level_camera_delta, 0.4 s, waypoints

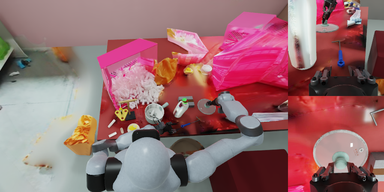R 568 1183 715, -3 91 42, -100 -1 -5, 33. L 288 1222 526, 83 44 33, 37 -1 -93, 45. Camera 1256, 0 83 56, 100 0 0

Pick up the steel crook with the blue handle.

R500518502501500500467 L500501499500500500501
